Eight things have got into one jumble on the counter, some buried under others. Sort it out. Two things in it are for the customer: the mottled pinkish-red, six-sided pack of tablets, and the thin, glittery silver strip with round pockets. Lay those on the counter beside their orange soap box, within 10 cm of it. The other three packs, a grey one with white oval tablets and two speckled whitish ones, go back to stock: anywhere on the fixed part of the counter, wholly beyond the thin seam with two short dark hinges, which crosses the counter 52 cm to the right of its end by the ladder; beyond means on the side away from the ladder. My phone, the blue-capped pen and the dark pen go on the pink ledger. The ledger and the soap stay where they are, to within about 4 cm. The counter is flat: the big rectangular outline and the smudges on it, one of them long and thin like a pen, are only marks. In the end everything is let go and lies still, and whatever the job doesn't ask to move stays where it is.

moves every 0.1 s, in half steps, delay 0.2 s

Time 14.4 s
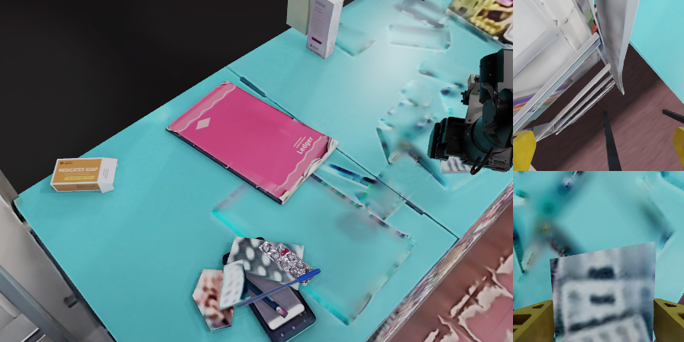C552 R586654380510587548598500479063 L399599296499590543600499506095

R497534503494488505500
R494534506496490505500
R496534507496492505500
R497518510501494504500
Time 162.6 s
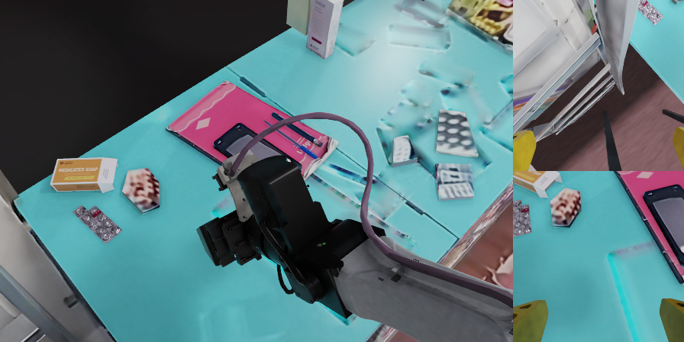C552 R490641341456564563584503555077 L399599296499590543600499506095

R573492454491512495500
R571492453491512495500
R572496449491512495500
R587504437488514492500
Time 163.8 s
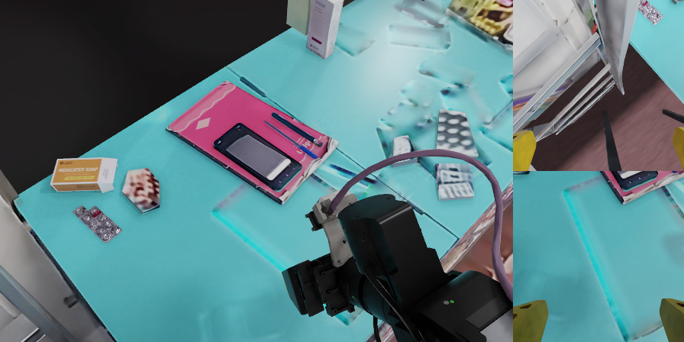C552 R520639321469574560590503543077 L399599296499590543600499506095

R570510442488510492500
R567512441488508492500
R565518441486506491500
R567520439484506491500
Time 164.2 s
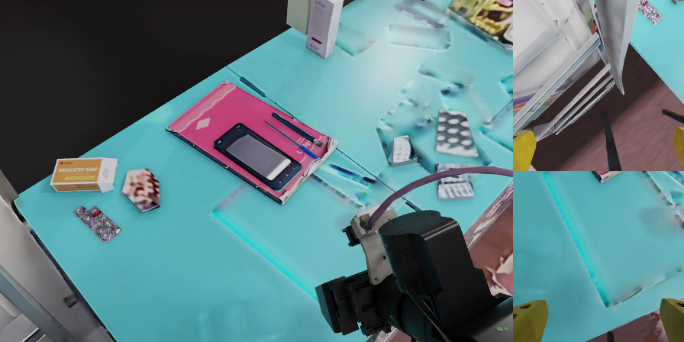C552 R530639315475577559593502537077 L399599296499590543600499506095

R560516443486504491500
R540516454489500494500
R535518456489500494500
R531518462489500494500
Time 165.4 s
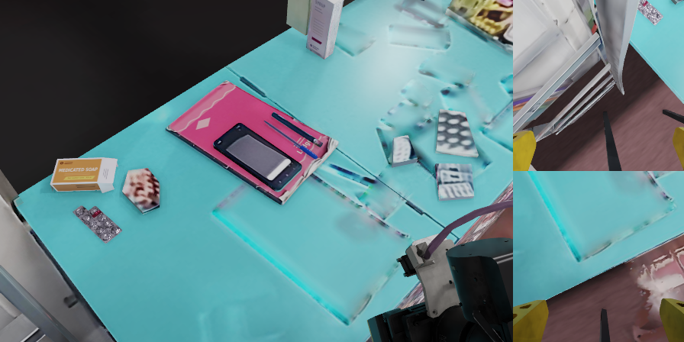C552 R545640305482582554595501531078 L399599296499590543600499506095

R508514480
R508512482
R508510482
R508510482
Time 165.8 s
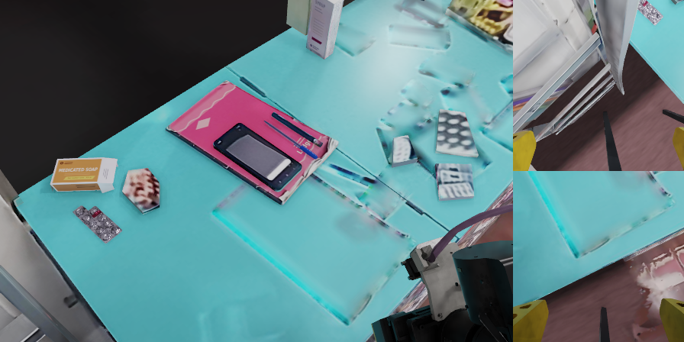C552 R546640304482583553595501531078 L399599296499590543600499506095

R508510482
R507510483
R507510483
R507510483
R507510483
R507510483
R507508485
R505506491
R502504494
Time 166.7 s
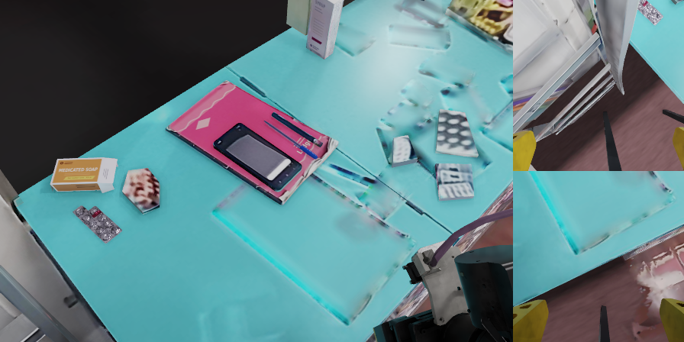C552 R547640302482583553595501532078 L399599296499590543600499506095

R501504496
R501504498
hold
hold
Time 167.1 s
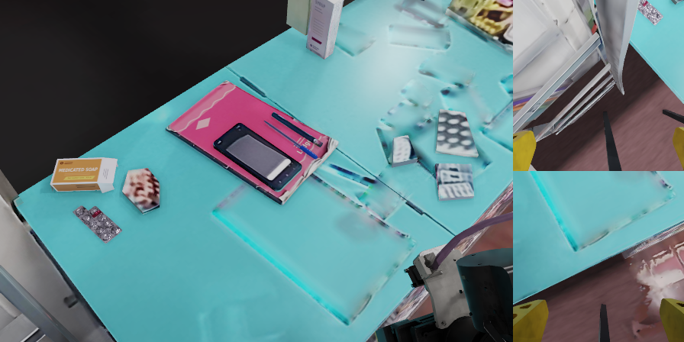C552 R547641302482583552595501531078 L399599296499590543600499506095

hold
hold
hold
hold
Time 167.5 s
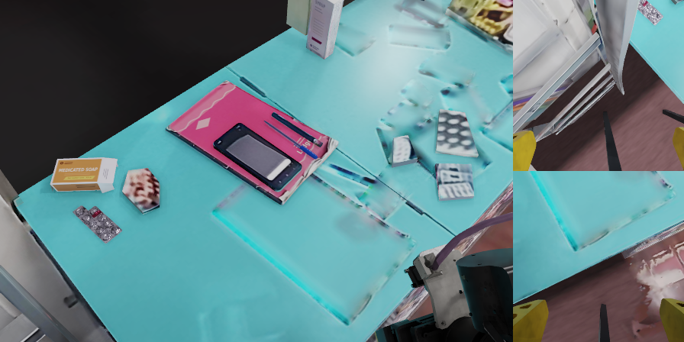C552 R547641301482583552595501531078 L399599296499590543600499506095

hold
hold
hold
hold
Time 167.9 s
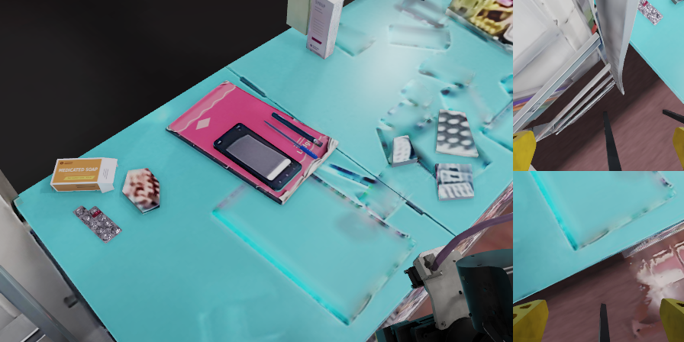C552 R547641301482584552595501531078 L399599296499590543600499506095

hold
hold
hold
hold
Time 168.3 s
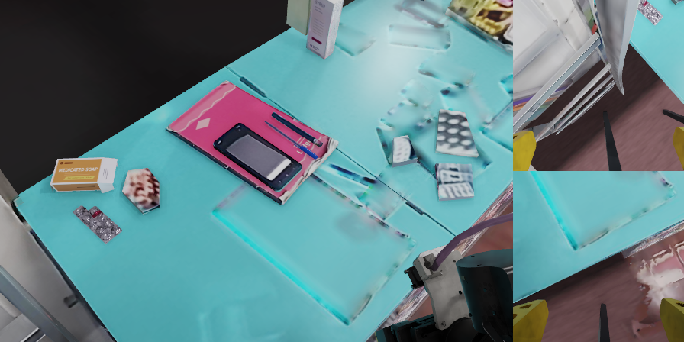C552 R547641301482584552595501531078 L399599296499590543600499506095

done
